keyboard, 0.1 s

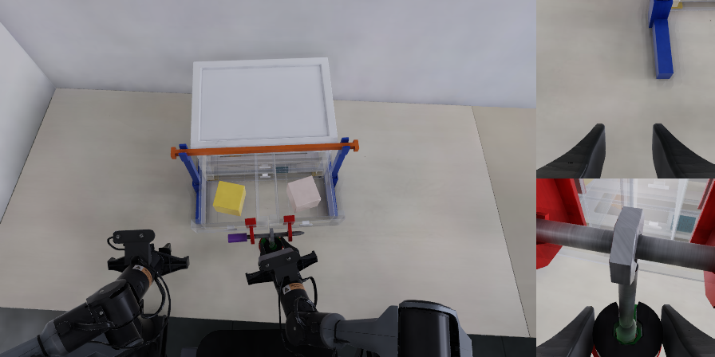R 12 820 195, -27 48 83, 95 0 31, 44. L -247 780 178, 0 80 60, 100 -2 2, 31. Camera 937, 0 91 41, 100 0 0

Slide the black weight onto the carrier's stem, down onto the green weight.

R> a1 w2 x44
